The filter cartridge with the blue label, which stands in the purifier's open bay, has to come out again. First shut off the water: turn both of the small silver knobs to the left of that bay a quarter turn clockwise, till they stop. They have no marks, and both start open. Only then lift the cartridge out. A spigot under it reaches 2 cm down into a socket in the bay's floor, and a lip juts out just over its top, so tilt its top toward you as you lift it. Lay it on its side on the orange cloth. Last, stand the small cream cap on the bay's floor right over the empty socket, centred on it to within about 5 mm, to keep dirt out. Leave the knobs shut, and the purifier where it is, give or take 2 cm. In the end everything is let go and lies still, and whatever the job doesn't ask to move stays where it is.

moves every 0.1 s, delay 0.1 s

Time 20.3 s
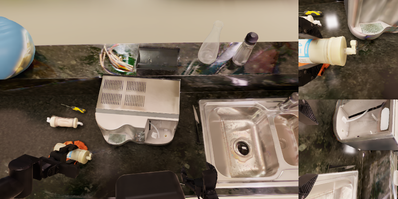C565 R550792311486558580599502517103e569721180 L407804323523587544479548415056e364685243

L485525509495497511490
L499524505496497507490
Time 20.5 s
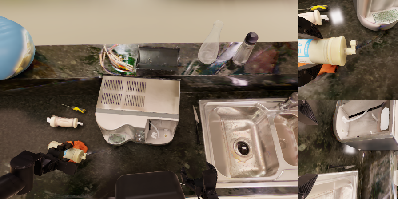C565 R550792311486558580599502517103e569721180 L401809325513591540473542413056e365690244

L501521505498497505490
L499516503499498503490e505523498
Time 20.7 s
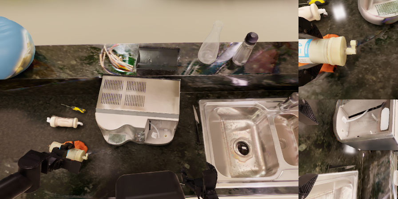C565 R550792311486558580599502517103e569721180 L401813326508592538472539412056e366696245

L500512500e504516496
L497509496
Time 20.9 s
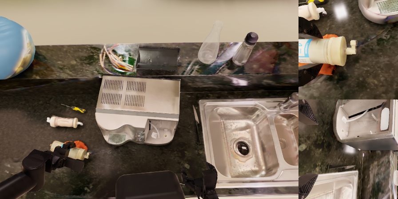C565 R550792311486558580599502517103e569721180 L402815328507592538472539412056e367700245

L497506494
L496502500
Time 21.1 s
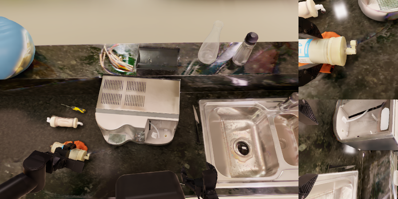C565 R550792311486558580599502517103e569721180 L402817327507593537472538412056e367701245

L496501500
L497501500
L497501500
L497501500
L498501500
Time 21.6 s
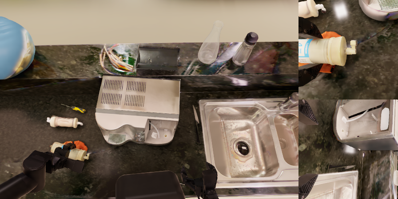C565 R550792311486558580599502517103e569721180 L401817327507593537472538412056e367701245

hold
hold
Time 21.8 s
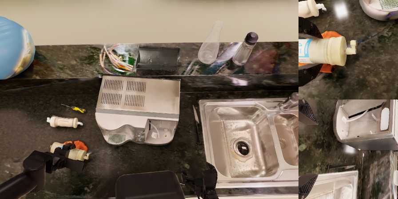C565 R550792311486558580599502517103e569721180 L401817327506593537473538411056e367701245

hold
L500500500500500500519
L500500500500500500519
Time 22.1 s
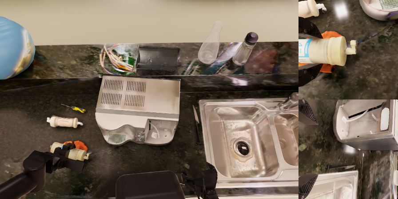C565 R550792311486558580599502517103e569721180 L401817327506593537473538411057e367701245

L500500500500500500516
L500501498499500500506
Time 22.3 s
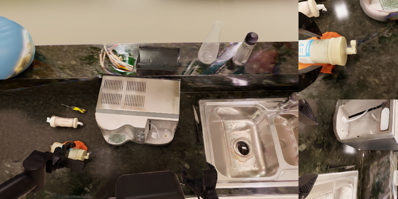C565 R550792311486558580599502517103e569721180 L401817327506592538473538412070e367701245

hold
hold
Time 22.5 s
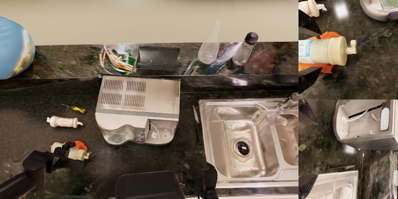C565 R550792311486558580599502517103e569721180 L401817327506593537473538411074e367701245

hold
hold
